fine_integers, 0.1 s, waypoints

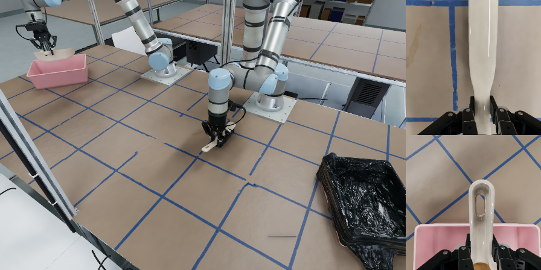R 476 -829 217, 12 15 -98, 79 -61 0, 30. L 479 292 64, 1 0 -100, -1 100 0, 26. Camera 1158 643 763, -64 -40 -65, -53 85 0
47581,-82868,21654,-27363,-13403,-2611,3030,47884,29194,6398,-107,31351,4,2565

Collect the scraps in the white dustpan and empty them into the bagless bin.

47384,-83130,21536,-26232,-12708,-5396,5,47769,29245,6268,-106,31407,-14,4966
